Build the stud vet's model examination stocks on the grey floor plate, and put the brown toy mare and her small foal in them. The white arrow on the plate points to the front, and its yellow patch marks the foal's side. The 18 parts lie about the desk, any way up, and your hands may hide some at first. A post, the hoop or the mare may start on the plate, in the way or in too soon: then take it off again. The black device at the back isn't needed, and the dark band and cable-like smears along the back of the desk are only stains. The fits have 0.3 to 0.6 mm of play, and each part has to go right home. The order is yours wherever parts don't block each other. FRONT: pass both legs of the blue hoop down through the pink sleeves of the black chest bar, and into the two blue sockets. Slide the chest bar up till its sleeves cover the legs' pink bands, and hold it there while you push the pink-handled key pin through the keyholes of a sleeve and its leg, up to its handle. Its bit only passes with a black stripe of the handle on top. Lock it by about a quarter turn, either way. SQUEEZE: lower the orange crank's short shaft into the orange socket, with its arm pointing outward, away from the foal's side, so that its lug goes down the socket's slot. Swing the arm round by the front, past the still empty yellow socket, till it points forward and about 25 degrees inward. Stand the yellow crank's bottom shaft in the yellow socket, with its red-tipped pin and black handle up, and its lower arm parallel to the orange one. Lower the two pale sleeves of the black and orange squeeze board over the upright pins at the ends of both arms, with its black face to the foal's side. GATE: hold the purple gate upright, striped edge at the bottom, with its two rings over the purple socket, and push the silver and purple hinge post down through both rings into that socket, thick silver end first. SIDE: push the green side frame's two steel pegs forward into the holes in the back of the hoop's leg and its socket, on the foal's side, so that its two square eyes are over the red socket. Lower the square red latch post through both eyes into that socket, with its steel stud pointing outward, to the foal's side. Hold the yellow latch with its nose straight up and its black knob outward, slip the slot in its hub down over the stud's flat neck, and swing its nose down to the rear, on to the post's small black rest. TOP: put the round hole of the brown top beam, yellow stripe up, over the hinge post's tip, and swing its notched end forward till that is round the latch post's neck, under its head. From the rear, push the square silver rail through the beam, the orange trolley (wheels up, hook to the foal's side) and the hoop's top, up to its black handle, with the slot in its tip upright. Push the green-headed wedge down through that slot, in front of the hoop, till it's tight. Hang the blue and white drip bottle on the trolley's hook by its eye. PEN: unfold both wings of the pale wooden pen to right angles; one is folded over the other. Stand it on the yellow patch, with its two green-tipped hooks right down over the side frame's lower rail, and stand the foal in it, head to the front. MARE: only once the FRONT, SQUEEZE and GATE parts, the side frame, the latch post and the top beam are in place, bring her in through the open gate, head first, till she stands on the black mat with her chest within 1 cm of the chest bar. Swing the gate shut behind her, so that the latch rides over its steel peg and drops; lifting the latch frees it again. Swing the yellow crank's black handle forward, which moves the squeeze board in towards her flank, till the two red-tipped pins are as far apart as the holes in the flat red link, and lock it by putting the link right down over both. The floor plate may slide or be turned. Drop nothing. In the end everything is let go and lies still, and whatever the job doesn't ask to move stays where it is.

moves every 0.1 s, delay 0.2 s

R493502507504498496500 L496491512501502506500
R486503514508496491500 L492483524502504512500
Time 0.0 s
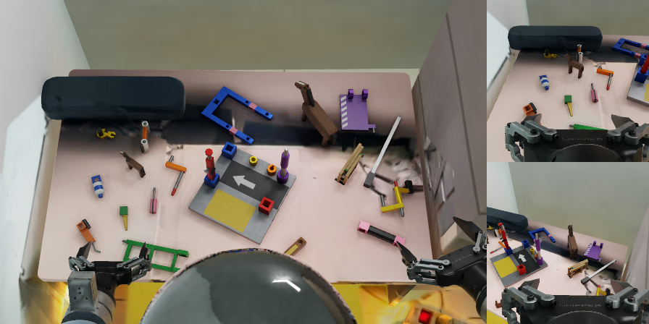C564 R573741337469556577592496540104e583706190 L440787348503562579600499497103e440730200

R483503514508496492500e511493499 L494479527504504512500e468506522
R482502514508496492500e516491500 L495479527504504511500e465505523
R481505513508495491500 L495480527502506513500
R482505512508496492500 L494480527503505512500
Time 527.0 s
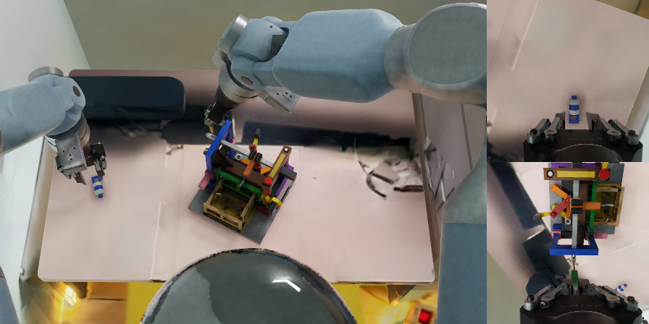C564 R484755394469594516453500412009e562627338 L423793380500600500405500468032e415648323

R500506500
R499505498
R499503499
hold
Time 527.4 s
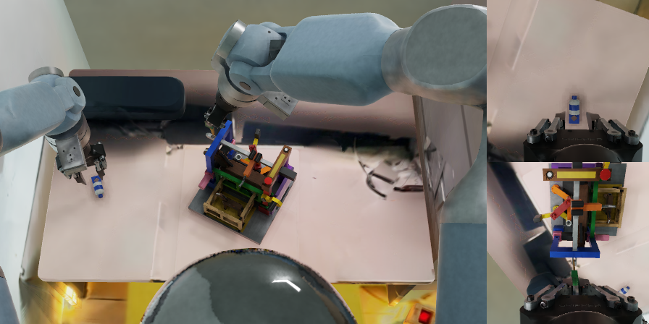C564 R485757394470594518452501412009e562628339 L423793380500600500405500468032e415648323

hold
hold
R501500501
R501500502
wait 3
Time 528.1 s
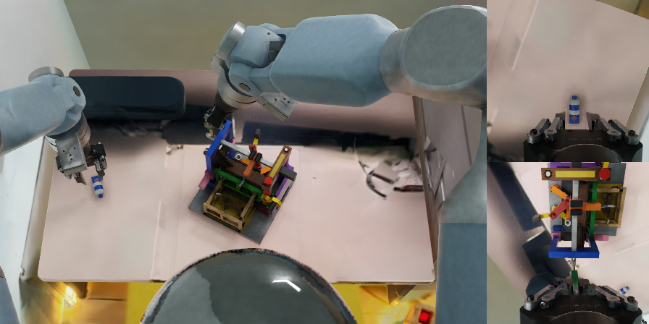C564 R484757394470594518452502412009e562628339 L423793380500600500405500468032e415648323

hold
R501501499
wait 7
R500502500
R500503499
R500504499
R500504500
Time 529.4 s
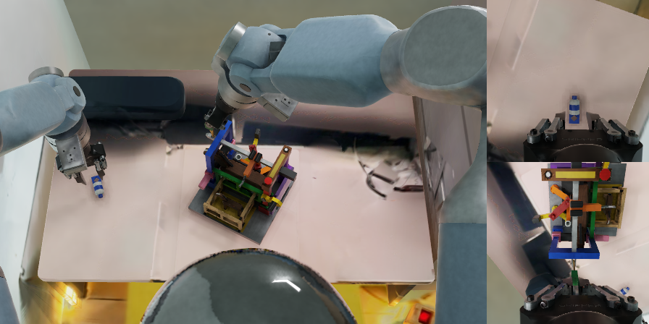C564 R485758394470594518452501412009e562628339 L423793380500600500405500468033e415648323

R500503500
hold
R500502500e505507501
R500505500e506508502
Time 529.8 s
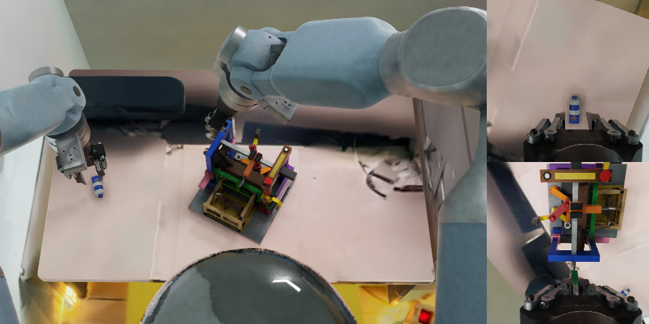C564 R485759393470594518452501412009e562630339 L423793380500600500405500468033e415648323

R500506499
R500503500
R499503501
R499504501
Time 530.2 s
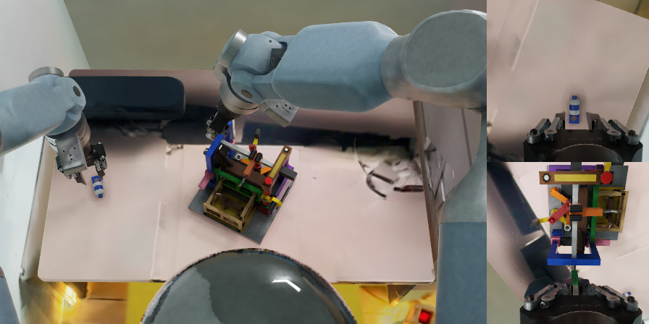C564 R485762393471594518452502412009e563632340 L423793380500600500405500468033e415648323

R499505500
R499505500
R500506500
R500506500
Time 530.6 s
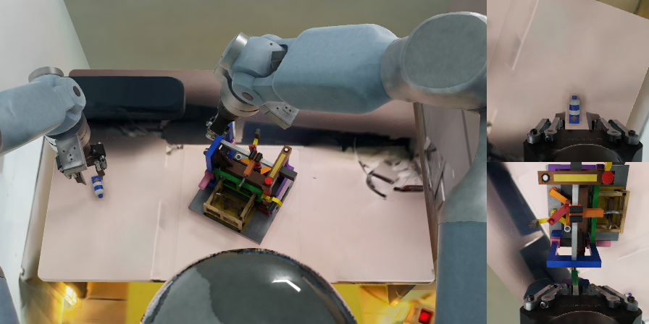C564 R485763393470594518452501412009e563633340 L423793380500600500405500468033e415648323

R500506500
R500507500e503509502
R500507500e504510502
R499506500
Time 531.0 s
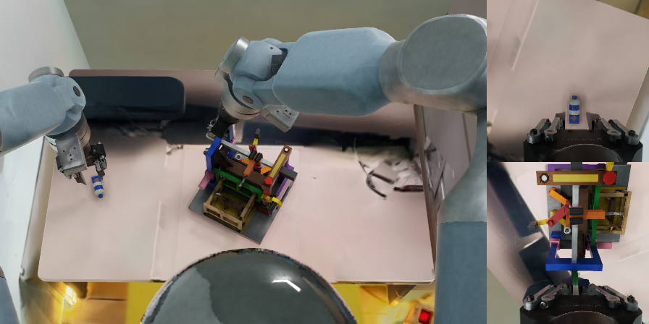C564 R485766393471594518453502412009e563635340 L423793380500600500405500468033e415648323

R500500500
hold
hold
hold
